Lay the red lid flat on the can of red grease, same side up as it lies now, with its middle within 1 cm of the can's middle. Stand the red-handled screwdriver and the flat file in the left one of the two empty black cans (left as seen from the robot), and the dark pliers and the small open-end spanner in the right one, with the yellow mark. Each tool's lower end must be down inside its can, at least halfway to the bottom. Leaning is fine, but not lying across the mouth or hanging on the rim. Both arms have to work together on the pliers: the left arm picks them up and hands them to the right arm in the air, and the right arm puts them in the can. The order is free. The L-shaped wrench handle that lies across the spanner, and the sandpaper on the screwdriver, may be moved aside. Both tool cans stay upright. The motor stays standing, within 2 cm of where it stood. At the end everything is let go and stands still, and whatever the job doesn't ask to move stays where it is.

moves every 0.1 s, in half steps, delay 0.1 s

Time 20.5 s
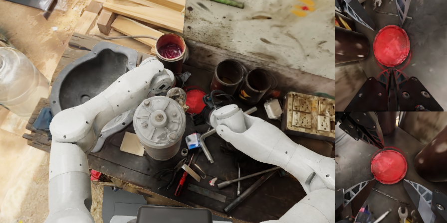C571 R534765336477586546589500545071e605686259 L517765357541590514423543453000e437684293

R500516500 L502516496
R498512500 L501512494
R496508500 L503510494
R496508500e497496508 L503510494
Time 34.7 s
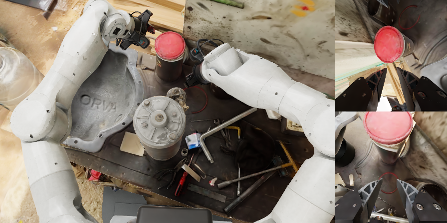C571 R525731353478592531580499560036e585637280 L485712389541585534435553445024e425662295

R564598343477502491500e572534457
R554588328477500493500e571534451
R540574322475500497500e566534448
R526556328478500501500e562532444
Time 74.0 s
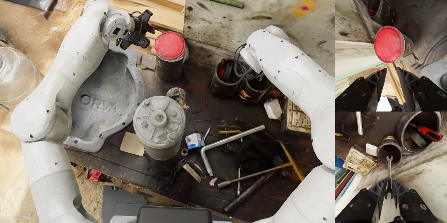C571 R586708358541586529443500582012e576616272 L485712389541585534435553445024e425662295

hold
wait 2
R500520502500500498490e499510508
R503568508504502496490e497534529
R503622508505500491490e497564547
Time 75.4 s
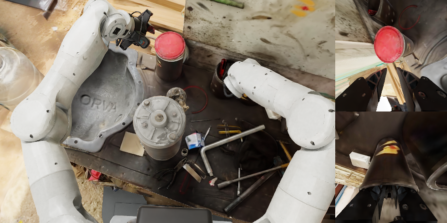C571 R588740359548581533444500583011e575634283 L485712389541585534435553445024e425662295

R498500500502498500514
R498500500502498500511
R500500498500500500507
hold
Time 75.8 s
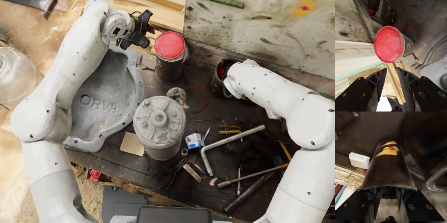C571 R587740359548581533443500582022e575634283 L485712389541585534435553445024e425662295

hold
hold
R498488496
R495478495
R493470495
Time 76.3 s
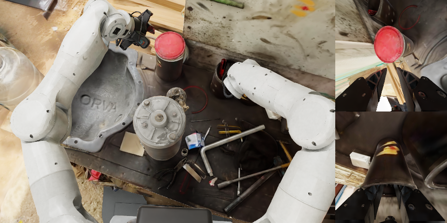C571 R587739358548581533443500582022e575633283 L485712389541585534435553445024e425662295

R491470495
R489470495
R489470493
R492480497
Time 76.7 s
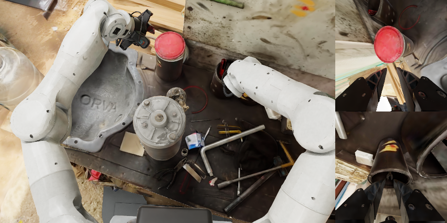C571 R586733357548581533443500582022e576629281 L485712389541585534435553445025e425662295

R493482495500500500519
R490480487500500500519
R488474485500500500510
R488474487
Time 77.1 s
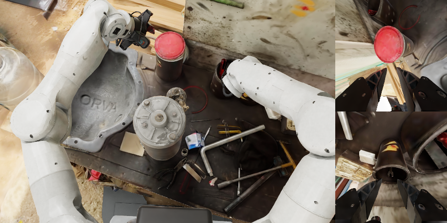C571 R584729355549581533443501582040e576626279 L485712389541585534435553445025e425662295

R491482493
R496492498
hold
hold
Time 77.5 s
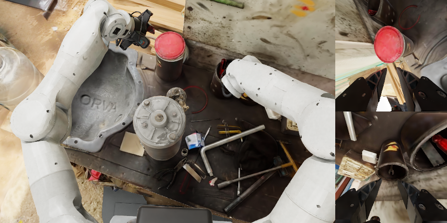C571 R583726354549581533443500582040e577623277 L485712389541585534435553445025e425662295

hold
R485506478490512519500e523506491
R453506443474532551500e564516476
R448492448473534560500e571522472
R479492478488516532500e540514483
R502502496499504506500
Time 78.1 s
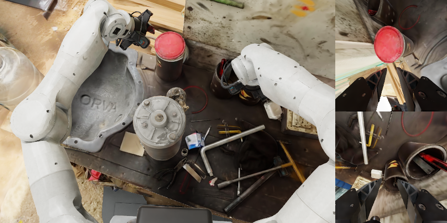C571 R575726345526596514458499591040e585625274 L485712389541585534435553445025e425662295

R500504498
hold
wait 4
R484530482495504513500e514514498
R444594436487516542500e545548493
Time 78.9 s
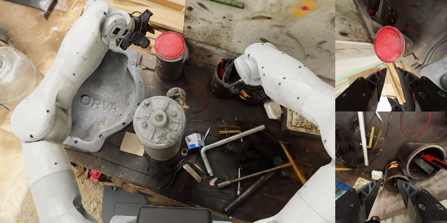C571 R574727344523596513459498591040e588628273 L485712389541585534435553445025e425662295

R404646382478532569500e578582479
R392648354475546577500e590600463
R408610366476550567500e583592450
R447562412481538543500e556564459
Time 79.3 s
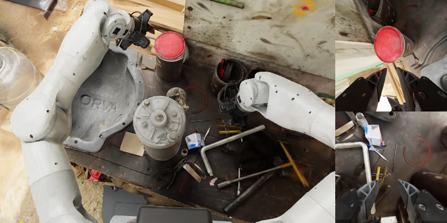C571 R554751323479598501484496599040e599640269 L485712389541585534435553445025e425662295

R483526462492518517500e524528479
R497506490498506504500
hold
hold
